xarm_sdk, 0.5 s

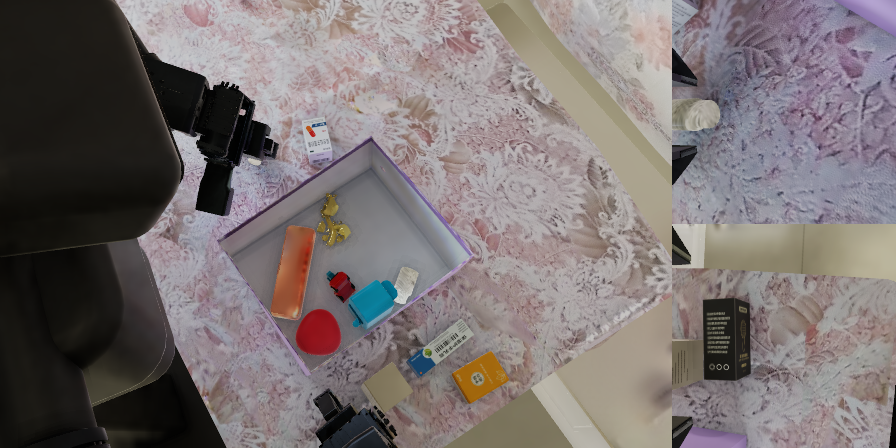R 199 -233 94, 10 5 -99, -24 97 2, 102. L 226 266 33, 20 24 -95, -78 62 -1, 45. Camera 173 -221 955, 13 31 -94, 92 -39 0
right.set_servo_cartesian([198.6, -233.3, 94.4, 178.7, 6.5, -166.1])
right.set_gripper_position(817)
left.set_servo_cartesian([226.0, 266.0, 33.1, -179.6, 18.0, -128.4])
left.set_gripper_position(360)

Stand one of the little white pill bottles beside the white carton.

right.set_servo_cartesian([198.5, -233.3, 94.4, 178.8, 6.5, -166.2])
right.set_gripper_position(819)
left.set_servo_cartesian([229.9, 268.8, 20.0, -179.5, 17.8, -128.2])
left.set_gripper_position(0)
